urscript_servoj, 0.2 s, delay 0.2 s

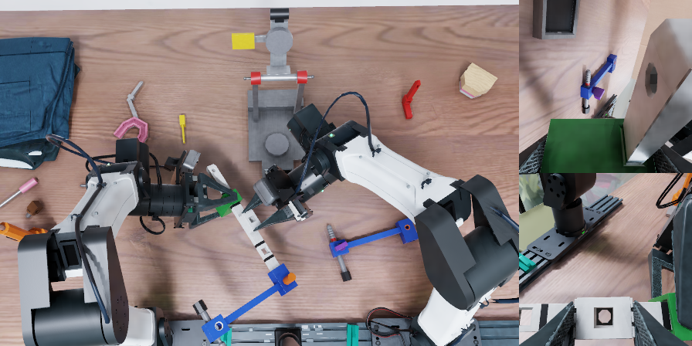R joints 32 109 70 -48 -71 -90, 203 65 143, -49 81 -33, 85 53 4, 34. L joints 4 93 44 -46 68 -4, 240 116 111, 5 -93 -37, 19 -36 91, 54. Camera 22 55 891, 33 0 -94, -1 -100 0
servoj([0.5651, 1.9005, 1.2161, -0.8411, -1.2380, -1.5634]) # right
rq_move(160) # right
servoj([0.0690, 1.6302, 0.7658, -0.8069, 1.1903, -0.0673]) # left
rq_move(104) # left

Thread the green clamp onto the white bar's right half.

servoj([0.5692, 1.9121, 1.2102, -0.8392, -1.2407, -1.5545]) # right
rq_move(255) # right
servoj([0.0625, 1.6389, 0.7331, -0.7884, 1.1987, -0.0806]) # left
rq_move(133) # left
